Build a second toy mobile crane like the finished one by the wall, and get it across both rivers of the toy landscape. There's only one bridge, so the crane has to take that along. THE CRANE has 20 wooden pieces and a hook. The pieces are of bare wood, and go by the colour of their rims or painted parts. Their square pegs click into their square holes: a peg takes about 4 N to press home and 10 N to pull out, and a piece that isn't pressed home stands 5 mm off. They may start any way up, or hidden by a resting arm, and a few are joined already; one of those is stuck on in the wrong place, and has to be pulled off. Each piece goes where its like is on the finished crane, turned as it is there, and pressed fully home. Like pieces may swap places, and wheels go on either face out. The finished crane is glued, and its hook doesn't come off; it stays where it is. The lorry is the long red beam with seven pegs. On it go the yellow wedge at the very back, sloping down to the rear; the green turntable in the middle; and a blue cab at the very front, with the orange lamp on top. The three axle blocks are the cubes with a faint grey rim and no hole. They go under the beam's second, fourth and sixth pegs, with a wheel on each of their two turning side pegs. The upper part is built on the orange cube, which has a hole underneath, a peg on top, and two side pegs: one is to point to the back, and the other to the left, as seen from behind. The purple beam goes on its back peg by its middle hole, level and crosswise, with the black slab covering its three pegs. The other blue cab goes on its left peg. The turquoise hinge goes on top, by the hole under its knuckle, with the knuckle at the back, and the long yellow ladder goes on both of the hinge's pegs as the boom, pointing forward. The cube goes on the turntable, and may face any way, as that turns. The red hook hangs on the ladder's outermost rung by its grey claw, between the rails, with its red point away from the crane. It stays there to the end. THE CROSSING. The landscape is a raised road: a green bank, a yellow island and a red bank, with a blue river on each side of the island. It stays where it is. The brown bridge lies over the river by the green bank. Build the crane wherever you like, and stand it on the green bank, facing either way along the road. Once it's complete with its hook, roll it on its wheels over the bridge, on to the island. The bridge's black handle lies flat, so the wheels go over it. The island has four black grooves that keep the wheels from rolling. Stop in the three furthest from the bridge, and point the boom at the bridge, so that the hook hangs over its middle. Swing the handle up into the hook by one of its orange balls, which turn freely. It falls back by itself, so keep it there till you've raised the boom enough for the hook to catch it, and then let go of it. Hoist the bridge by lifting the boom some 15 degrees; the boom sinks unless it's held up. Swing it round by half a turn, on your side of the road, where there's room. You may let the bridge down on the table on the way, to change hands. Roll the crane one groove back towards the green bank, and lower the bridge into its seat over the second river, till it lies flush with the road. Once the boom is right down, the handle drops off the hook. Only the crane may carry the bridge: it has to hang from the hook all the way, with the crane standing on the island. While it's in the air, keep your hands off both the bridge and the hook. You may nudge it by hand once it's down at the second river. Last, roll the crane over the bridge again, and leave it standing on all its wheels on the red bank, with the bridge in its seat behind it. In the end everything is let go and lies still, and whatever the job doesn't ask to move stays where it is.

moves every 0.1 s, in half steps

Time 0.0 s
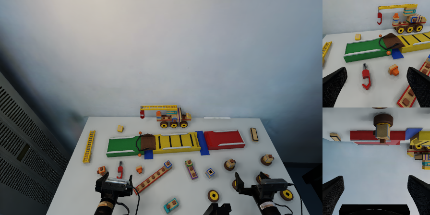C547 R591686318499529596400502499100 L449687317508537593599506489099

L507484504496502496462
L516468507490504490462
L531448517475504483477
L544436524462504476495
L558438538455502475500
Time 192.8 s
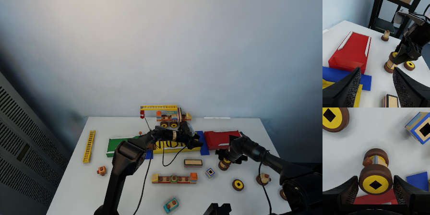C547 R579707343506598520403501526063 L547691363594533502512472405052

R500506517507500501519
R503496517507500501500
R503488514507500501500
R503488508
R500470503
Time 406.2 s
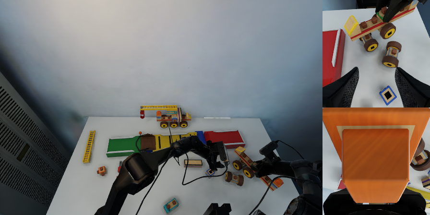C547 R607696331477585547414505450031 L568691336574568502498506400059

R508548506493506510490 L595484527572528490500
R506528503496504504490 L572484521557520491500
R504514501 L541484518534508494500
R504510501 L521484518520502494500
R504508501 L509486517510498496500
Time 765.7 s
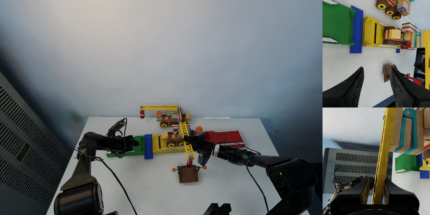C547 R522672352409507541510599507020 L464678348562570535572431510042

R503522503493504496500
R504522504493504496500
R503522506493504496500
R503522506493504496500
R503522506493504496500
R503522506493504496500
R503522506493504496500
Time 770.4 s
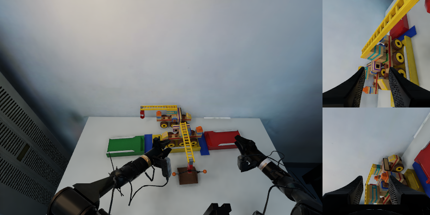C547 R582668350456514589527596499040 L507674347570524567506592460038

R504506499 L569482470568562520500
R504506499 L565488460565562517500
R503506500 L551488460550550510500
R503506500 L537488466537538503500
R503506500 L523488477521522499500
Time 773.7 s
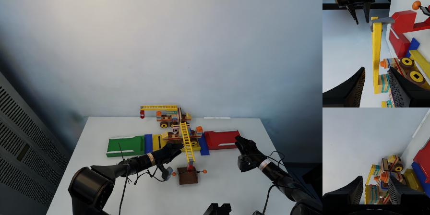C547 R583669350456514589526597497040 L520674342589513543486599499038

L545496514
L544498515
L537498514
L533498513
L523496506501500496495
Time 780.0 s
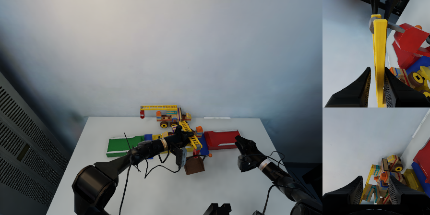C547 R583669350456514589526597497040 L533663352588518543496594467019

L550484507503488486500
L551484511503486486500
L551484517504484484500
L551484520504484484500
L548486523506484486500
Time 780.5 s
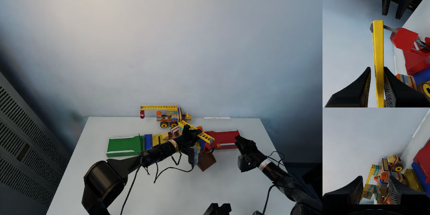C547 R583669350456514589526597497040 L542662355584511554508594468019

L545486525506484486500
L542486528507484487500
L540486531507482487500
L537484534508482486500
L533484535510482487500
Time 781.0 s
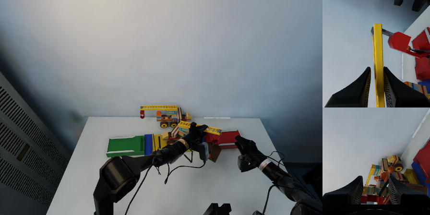C547 R583669350456514589526597497040 L550661363576504564518594472019

L530484538511484486500
L528482540513484487500
L524482541513482487500
L523482540514482489500
L516484524511488491500
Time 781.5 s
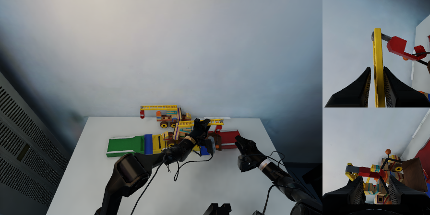C547 R583669350456514589526597497040 L554661372568497574527594479019

L513484521511490491500
L513484521513492493500
L511484520511492494500
L510484516511492494500
L509484511508494494500
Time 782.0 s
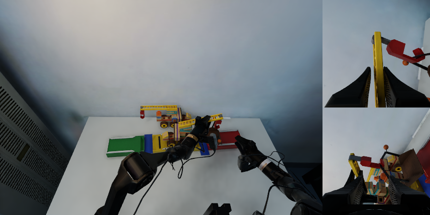C547 R583669350456514589526597497040 L555661377563493577530594484019

L509484511508494494500
L508484506508496494500
L507484507510496496500
L507484507510496496500
L508484506510496496500
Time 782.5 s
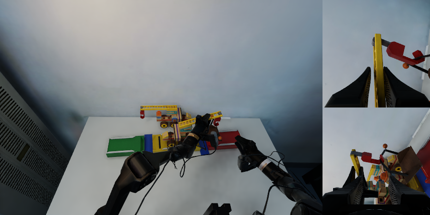C547 R583669350456514589526597497040 L556661380560491580532594488019

L506484503508496497500
L504484499507498496500
L506484494507500496500
L506484494507500496500
L506484494507500496500
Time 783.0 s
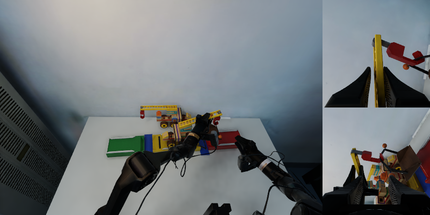C547 R583669350456514589526597497040 L556661381558490580532594489019

L506484494506500497500
L506484494506500497500
L507484493506500497500
L507486493506502497500
L506484492506502497500
L506486492506502497500
L507486493506502497500
L507484493506502497500
L506484492506502497500
L506486492506502497500
L507486493506502497500
L507486493506502497500
L506486492506502497500
L506486492506502497500
L507486493506502497500
L507486493506502497500
L506486492506502497500
L506486492506502497500
L506486492506502497500
L506486492506502497500
L507486493506502497500
L506486494506502497495
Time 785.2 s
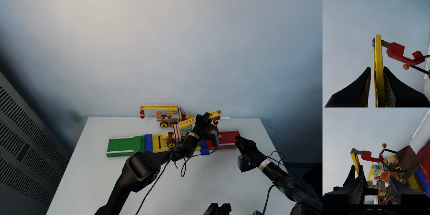C547 R583669350456514589526597497040 L556661381558489581532594489018

L506488494506500497495
L504488493506500497495
L504490493506502497495
L504492493506502497495
L504496493503502497495
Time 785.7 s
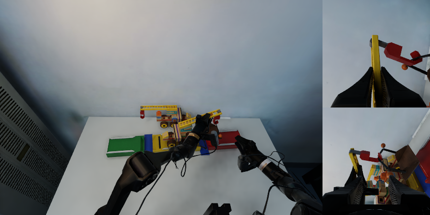C547 R583669350456514589526597497040 L556661381558488581533594490011

L504498493504500499495
L504498493504500499495
L504498493503500500509
L503498494
L503498494
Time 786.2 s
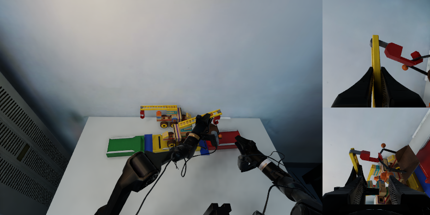C547 R583669350456514589526597497040 L556661381558487581534594490010

L504498493
L504498493
L503498494
L503498494
L503498494
L504498493
L503498494
L503498494
L503498494
L503498494
L503498494
L504498496
L504498496
L503498497
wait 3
L499498499
hold
L493502499
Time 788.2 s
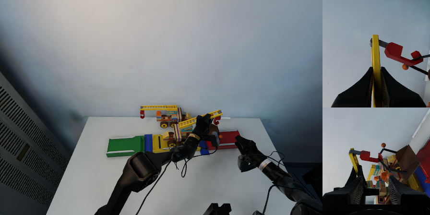C547 R583669350456514589526597497040 L557661381558487580533594491011

L490502499
L483506500
L477506500497498500500
L472506500
L469508500497498503500
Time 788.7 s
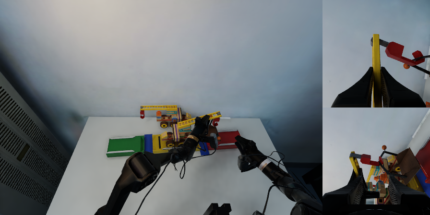C547 R583669350456514589526597497040 L555661379558487580533594492011

L466510503
L463510506497498503500
L460508509497498503500
L460506509
L462506507497498503500
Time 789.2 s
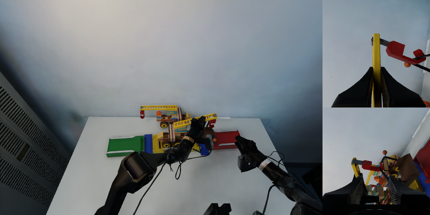C547 R583669350456514589526597497040 L549663378558489580530595491010

L463506509
L469504509497498503500
L472506509
L473506507497498503500
L476504507
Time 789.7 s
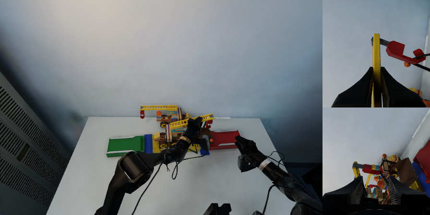C547 R583669350456514589526597497040 L546664378558490581528596491010

L477506509497498503500
L480506509497500503500
L483508509497500506500
L486508509
L486508509
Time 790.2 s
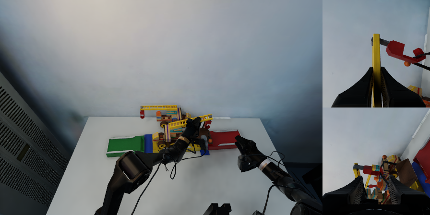C547 R583669350456514589526597497040 L544664378559491580527596491010

L489508509
L489508509
L489508509
L489508509
L487508510
L489506509
L492506506
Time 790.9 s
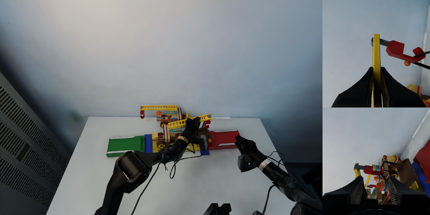C547 R583669350456514589526597497040 L544665379559492581526596491010

L494504503
L496502501
L497502503
L497504503
L497504503
L497502503
L497502503
L497502503
L497504503
L497504503
L497502503
L497502503
L497502503
L497502503
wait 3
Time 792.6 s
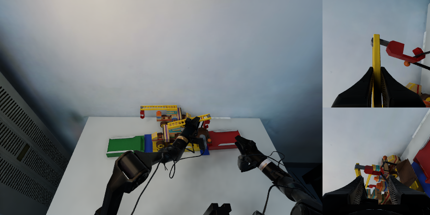C547 R583669350456514589526597497040 L543665379558493581525596491010

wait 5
L500502500
L500504500
L501506501499502501500
L501508504500500503500
L501512504500500506500
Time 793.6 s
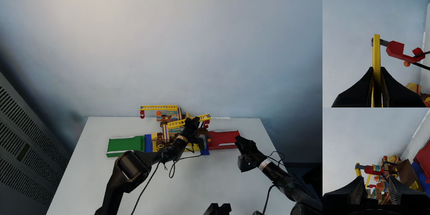C547 R583669350456514589526597497040 L543665379559493581525596490010

L501514504500498508500
L503516506500498508500
L503516506499498510500
L504516504500498508500
L504516504500498508500
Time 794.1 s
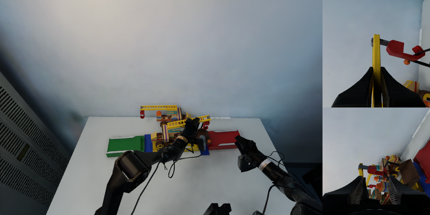C547 R583669350456514589526597497040 L543667379559497581520597490010

L506514506500498508500
L507516504499498510500
L507516504500498511500
L507518504499498510500
L507516504500498508500
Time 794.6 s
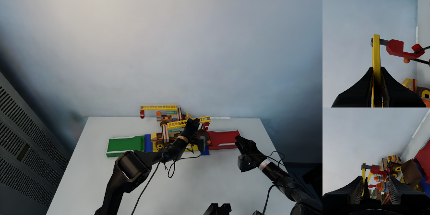C547 R583669350456514589526597497040 L543669379559500581514598489010

L507516504500498508500
L507516504500498508500
L507518504499498510500
L507518504499498510500
L507520504500498511500
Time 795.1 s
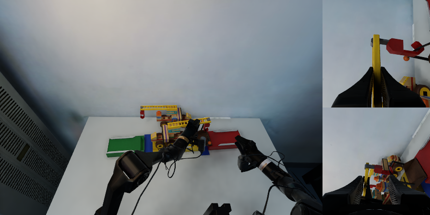C547 R583669350457514589526597497040 L544671380559504581509599489010

L507520501500500511500
L507520501500500511500
L508524503499500513500
L508524503500498514500
L506526503499498513500
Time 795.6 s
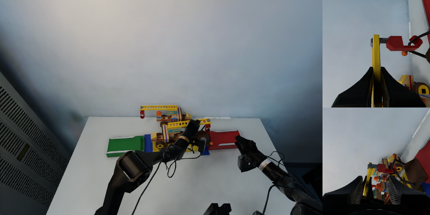C547 R583669350457514589526597497040 L545673380558507581504599489010

L506522503500500511500
L507518501500500508500
L506516503500500506500
L506514503
L504514501
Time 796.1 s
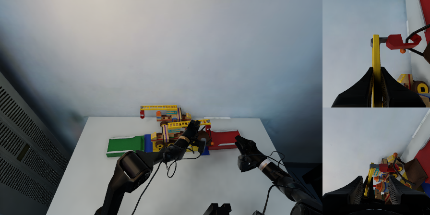C547 R583669350457514589526597497040 L545674380558509581501599489010

L504514501
L504514501
L504514501
L504514501
L504512501
L504508501
L503504500
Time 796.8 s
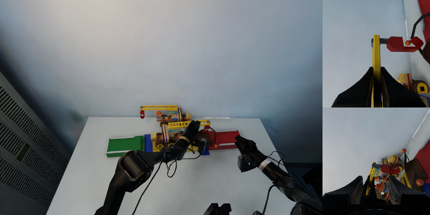C547 R583669350457514589526597497040 L545675380558509581499599489010

hold
hold
hold
hold
L500504500499500501529
